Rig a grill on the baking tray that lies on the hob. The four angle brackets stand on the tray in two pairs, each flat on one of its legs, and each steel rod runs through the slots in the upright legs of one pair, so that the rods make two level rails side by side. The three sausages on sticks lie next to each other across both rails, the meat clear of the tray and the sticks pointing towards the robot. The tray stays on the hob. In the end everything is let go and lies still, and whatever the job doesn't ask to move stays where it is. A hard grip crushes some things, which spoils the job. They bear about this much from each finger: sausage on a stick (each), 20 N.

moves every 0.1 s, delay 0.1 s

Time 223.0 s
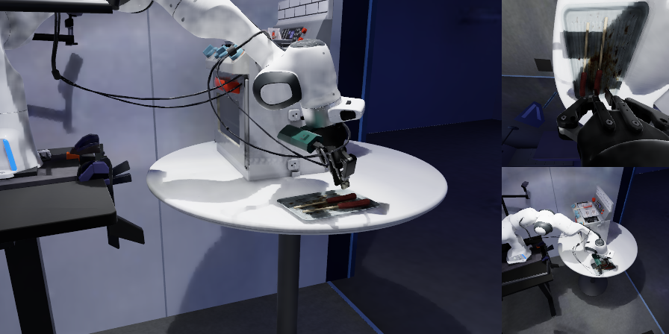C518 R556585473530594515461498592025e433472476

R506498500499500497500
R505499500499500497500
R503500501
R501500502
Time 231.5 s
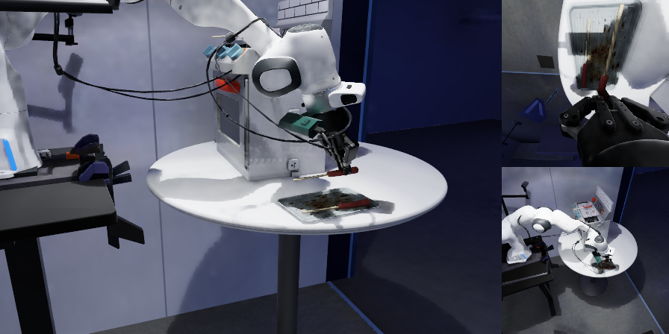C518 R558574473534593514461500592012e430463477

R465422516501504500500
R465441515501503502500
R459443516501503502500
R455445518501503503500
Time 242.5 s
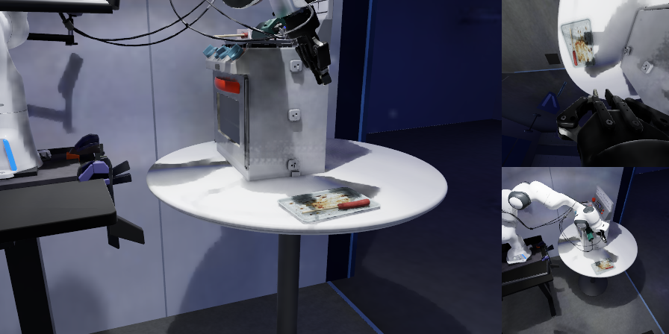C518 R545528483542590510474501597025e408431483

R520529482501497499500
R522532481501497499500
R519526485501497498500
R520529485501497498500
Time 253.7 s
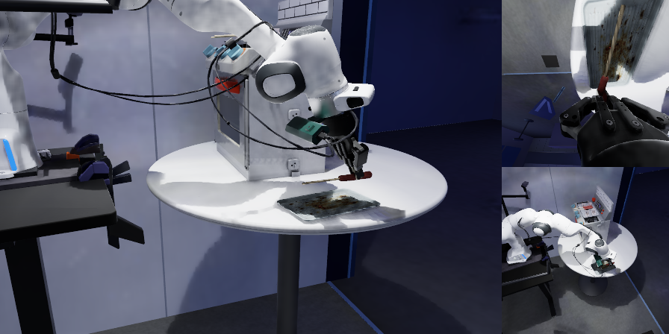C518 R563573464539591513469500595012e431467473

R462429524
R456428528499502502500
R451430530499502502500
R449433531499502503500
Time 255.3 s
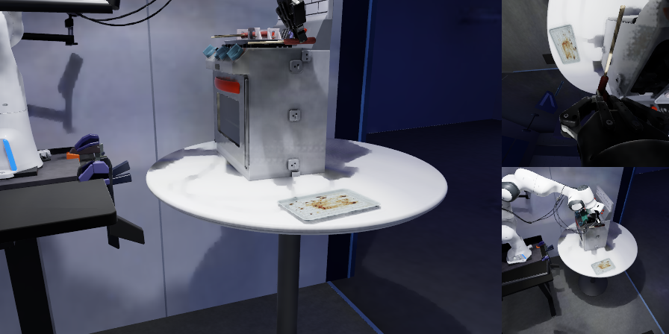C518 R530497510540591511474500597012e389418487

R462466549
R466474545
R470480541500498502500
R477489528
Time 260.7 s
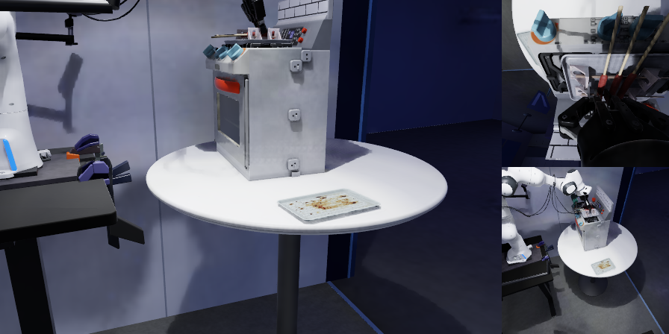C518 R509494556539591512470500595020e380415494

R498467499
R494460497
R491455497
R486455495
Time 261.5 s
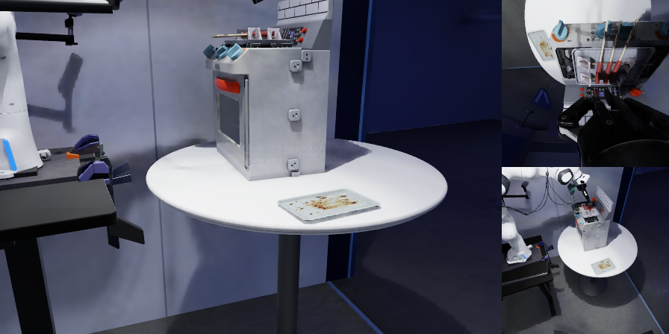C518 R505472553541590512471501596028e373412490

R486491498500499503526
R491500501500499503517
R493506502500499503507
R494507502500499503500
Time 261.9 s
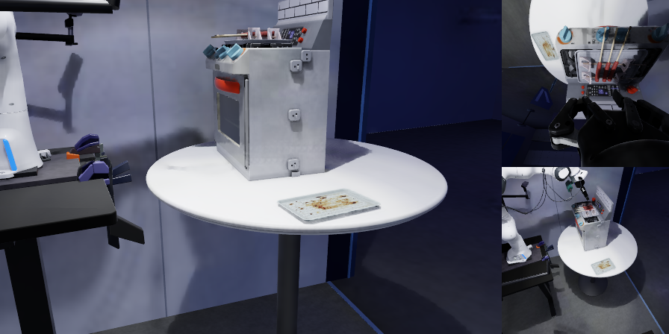C518 R503467552541590512471501596060e370412488

R494506502500499503500
R495504502500499503500
R497502502
R499500502
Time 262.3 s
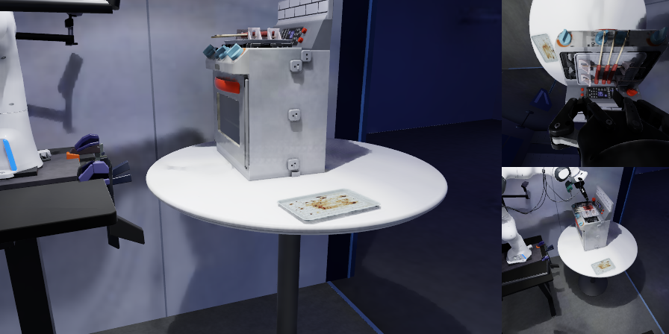C518 R501469552539591512470501595060e370412488

R500499501
hold
R501499501
R501499501
R501498501
R501498501
R501499501
R502499500
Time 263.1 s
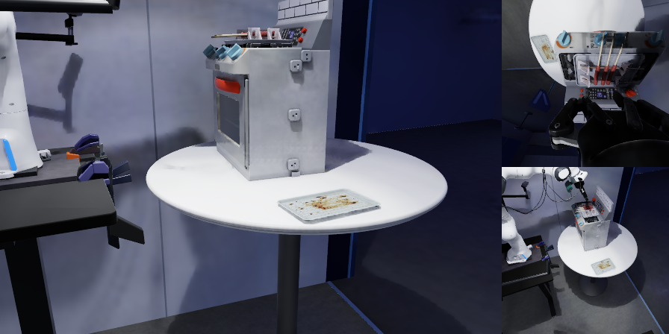C518 R501469553539591512470500595060e370412488

hold
hold
hold
hold
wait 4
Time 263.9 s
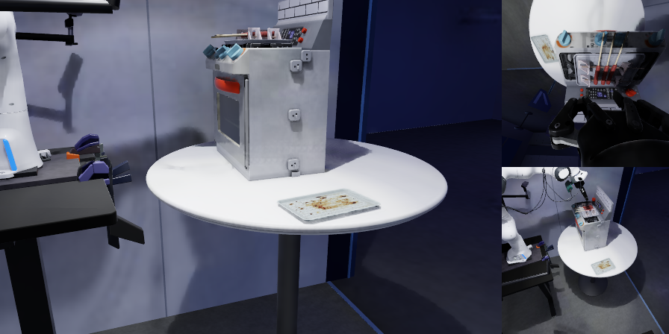C518 R501468552539592512470500595060e370412488

hold
hold
hold
hold
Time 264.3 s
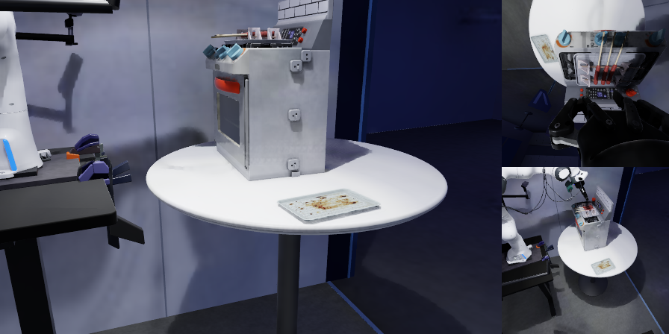C518 R501469553539592512470500595059e370412489

hold
hold
hold
hold
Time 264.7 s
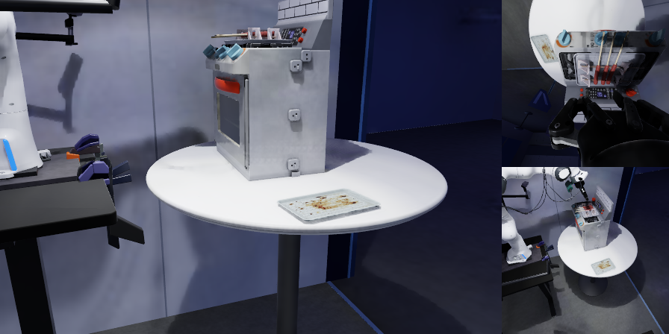C518 R501468552539591512470500595059e370412489

hold
hold
hold
hold
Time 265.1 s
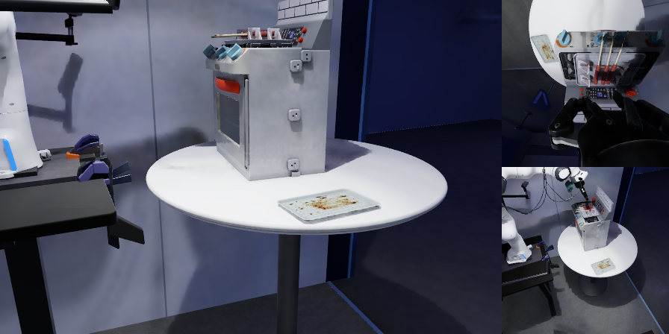C518 R501468552539591512470500595059e370412489

done
